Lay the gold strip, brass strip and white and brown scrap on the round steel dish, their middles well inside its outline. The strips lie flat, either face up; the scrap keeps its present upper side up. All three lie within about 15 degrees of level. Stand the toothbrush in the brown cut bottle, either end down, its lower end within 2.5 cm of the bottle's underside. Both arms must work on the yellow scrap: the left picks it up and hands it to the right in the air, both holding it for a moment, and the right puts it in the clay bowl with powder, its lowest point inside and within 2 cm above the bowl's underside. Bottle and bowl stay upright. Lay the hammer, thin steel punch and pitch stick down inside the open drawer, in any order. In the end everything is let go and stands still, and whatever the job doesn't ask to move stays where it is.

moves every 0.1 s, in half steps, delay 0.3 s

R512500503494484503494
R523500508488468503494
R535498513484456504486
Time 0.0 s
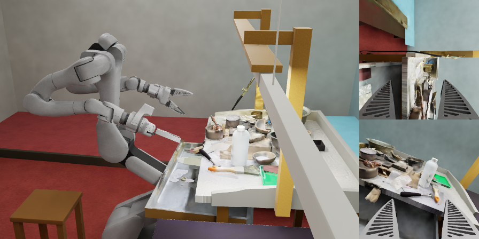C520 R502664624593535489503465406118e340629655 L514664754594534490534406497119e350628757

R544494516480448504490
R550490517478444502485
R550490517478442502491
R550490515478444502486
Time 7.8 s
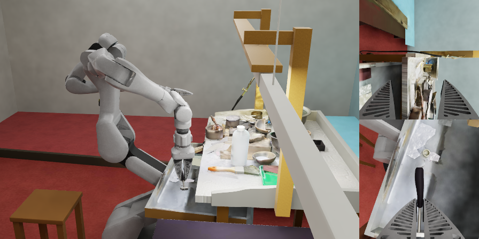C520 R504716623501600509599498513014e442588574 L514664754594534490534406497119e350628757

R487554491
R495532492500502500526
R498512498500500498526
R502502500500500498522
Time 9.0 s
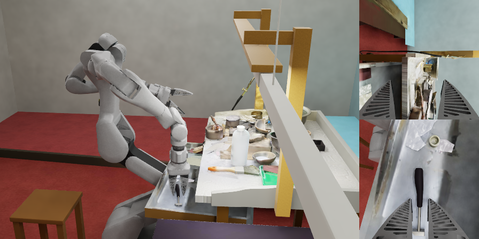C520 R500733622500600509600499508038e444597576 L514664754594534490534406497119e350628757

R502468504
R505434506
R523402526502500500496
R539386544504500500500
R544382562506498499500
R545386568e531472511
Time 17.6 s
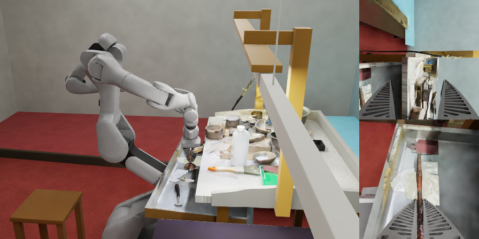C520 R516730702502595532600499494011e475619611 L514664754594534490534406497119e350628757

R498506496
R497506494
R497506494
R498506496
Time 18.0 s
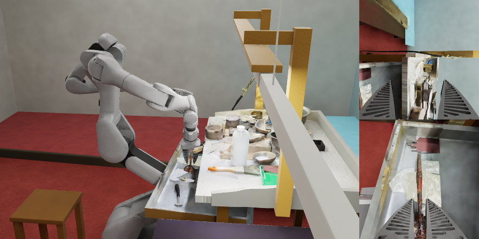C520 R516732703502595532600499495028e475620611 L514664754594534490534406497119e350628757

R500504496
hold
hold
hold
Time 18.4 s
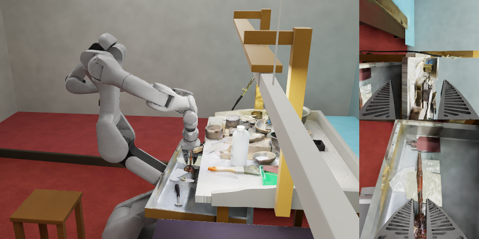C520 R516733702502595532600500494028e475620611 L514664754594534490534406497119e350628757

R500470500
R500438502
R509406513508516495500
R514396519513530491500
R510414515513534491489
R499434514511534493489e472536485
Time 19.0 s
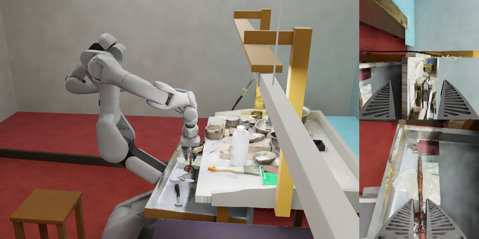C520 R517725703504595532600499492028e475618610 L514664754594534490534406497119e350628757

R498444516511532493494e477536492
R494450517509528493500
R500448518509528493500
R504444520511528493500
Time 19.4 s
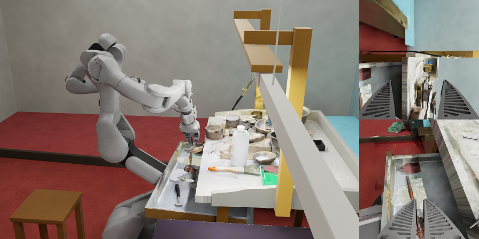C520 R521706708520590538594492468017e472620606 L514664754594534490534406497119e350628757

R513442527515532490500e495502494
R523436532517538490500e500498498
R533442529515536490500
R535448531515532488500
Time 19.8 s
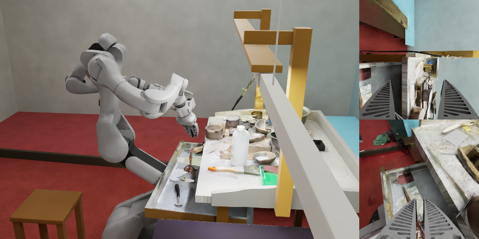C520 R522695711534586539585490448017e469625606 L514664754594534490534406497119e350628757

R525462530513526493500
R519474528512522495500e539418492
R538462522509522491500e556378496
R557444525511524487500
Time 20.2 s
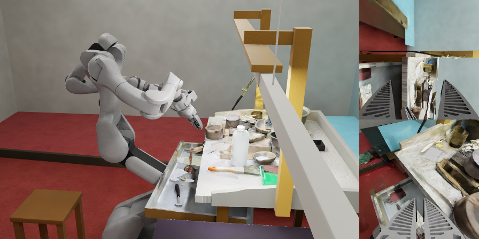C520 R529686715549579536569490428017e470624607 L514664754594534490534406497119e350628757

R559448528513526487500
R561454528513526487500
R569458531513528485500
R572468535513532487500e544400598
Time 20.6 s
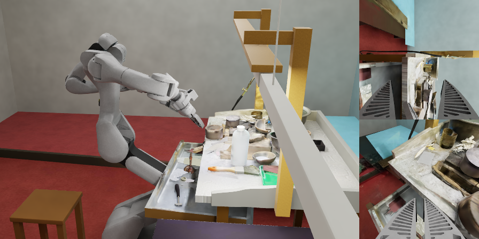C520 R533684719557576532556493418017e479607609 L514664754594534490534406497119e350628757

R572472537513532487500e535422609
R572472541513528485500
R541484528509516491500
R511494509504506498500e503488526
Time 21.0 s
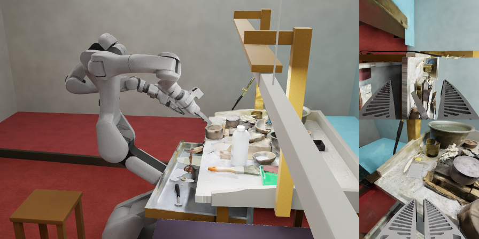C520 R545681723568569524537496407017e487590622 L514664754594534490534406497119e350628757

Re501486510
R504494500
R502496500
hold
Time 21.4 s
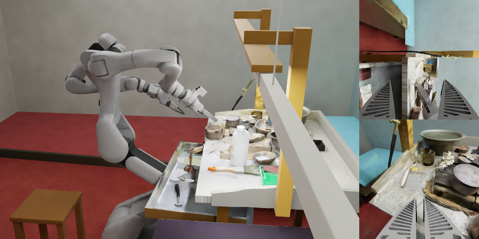C520 R552678728573565521528499404017e489585633 L514664754594534490534406497119e350628757

hold
hold
hold
hold
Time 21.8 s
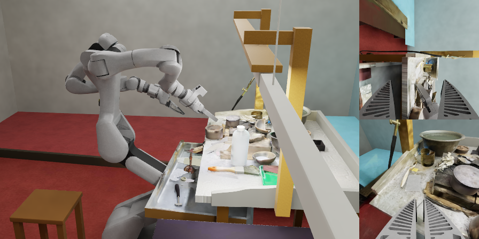C520 R552678728574565520527499404017e489585633 L514664754594534490534406497119e350628757

hold
R504514504500494500500
R509526507500486500500
R513526505498486498500e500482500
R508524503498488498500e501476506
R509502507500492498500
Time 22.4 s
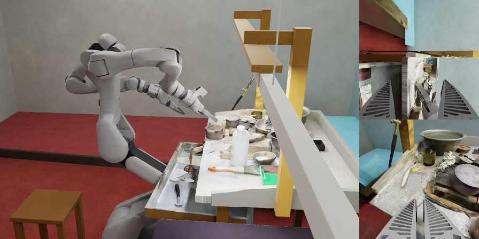C520 R552679728573565523530500405017e489584633 L514664754594534490534406497119e350628757

R506496503
R504498500
hold
hold
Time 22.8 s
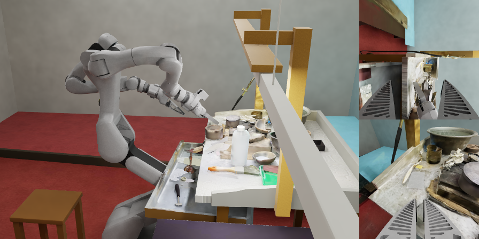C520 R554683729571564528537499407017e489582633 L514664754594534490534406497119e350628757

hold
R502502500
R502502500
R500504500
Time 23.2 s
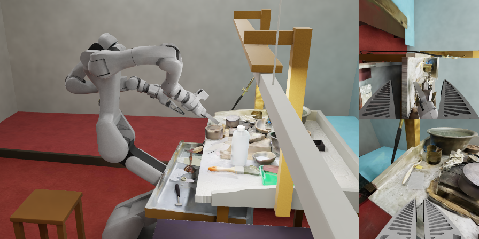C520 R554683729571564527537499407017e489582633 L514664754594534490534406497119e350628757

R500506500e500480520
R500506500e500474524
R502498504
R500500500
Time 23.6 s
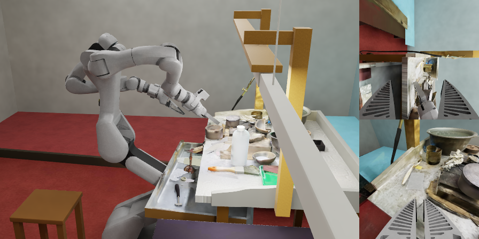C520 R554684729571565527537499407017e489581633 L514664754594534490534406497119e350628757

R500500500
hold
hold
hold
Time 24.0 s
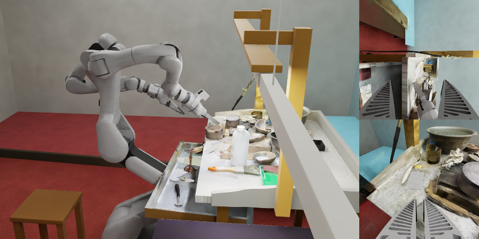C520 R554684728571565527536499407017e489580634 L514664754594534490534406497119e350628757

hold
hold
hold
hold
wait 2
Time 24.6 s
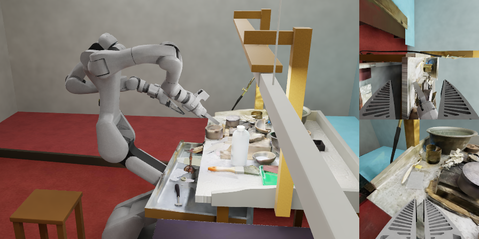C520 R554684728571565527537499407017e489580634 L514664754594534490534406497119e350628757

R500502500502502502500
hold
Re501490510
Re501488510
R502496502
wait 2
R500500498
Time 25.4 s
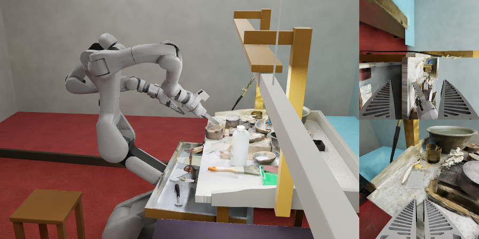C520 R554684729571565527536499407017e489579635 L514664754594534490534406497119e350628757

R500500500500500498500
hold
Re499488512
Re499488510
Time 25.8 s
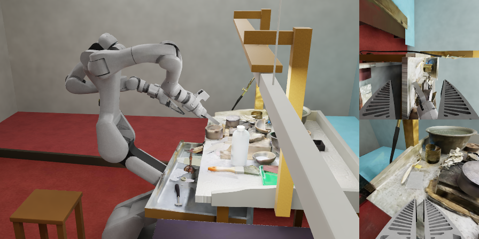C520 R554684728571565527536500407017e489579635 L514664754594534490534406497119e350628757

hold
hold
hold
R500502500
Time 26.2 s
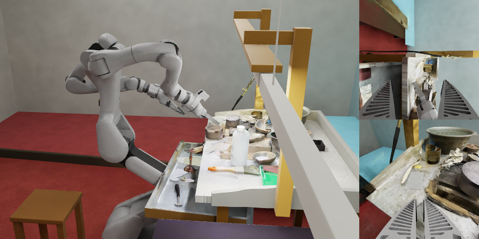C520 R554684728572564527536499407017e489578636 L514664754594534490534406497119e350628757

R500504500
hold
Re499488508
Re499488508
R500500500
R500500500
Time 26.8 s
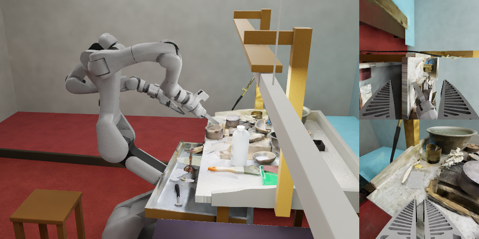C520 R554684728572564527536499407017e489578637 L514664754594534490534406497119e350628757

hold
hold
hold
hold
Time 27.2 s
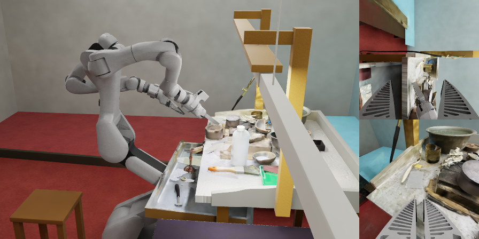C520 R554684728572564527536499407017e489577638 L514664754594534490534406497119e350628757

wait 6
R500502500
hold
Re498490504
Re498490504
hold
hold
hold
R500500500500498502483
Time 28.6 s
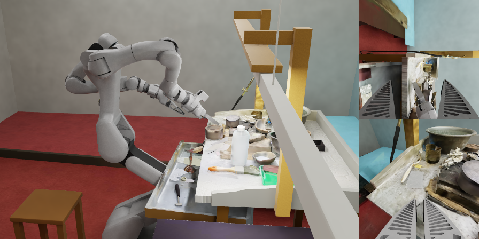C520 R554684728572564527536499407017e489576638 L514664754594534490534406497119e350628757

R500500500500498502483
R502490500
R502482502e497474510
R502462504e493460507
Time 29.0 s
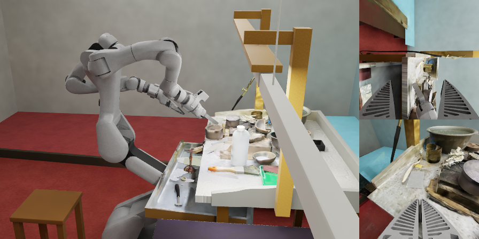C520 R554684729571564528537500407002e489575638 L514664754594534490534406497119e350628757

R503446506
R503462506
R502484502
R498496502
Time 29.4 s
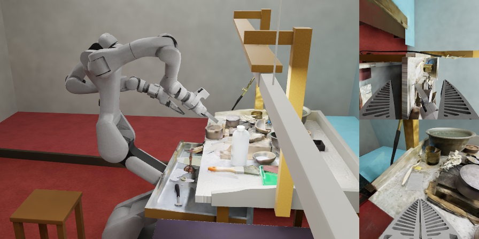C520 R554680728571565527537499407000e488571639 L514664754594534490534406497119e350628757

R498498502
R498498504
R498498504
hold
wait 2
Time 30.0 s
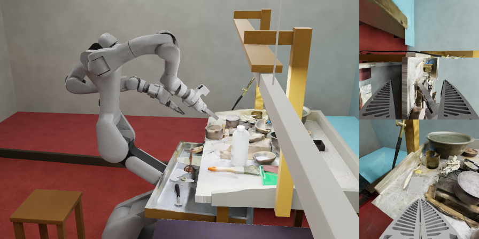C520 R554677729571565528537499407000e488568638 L514664754594534490534406497119e350628757

R498476480500490498514
R496452458502482496506
R506434421503470492512
R510428399503462492507
R522442379503464492506e419458347
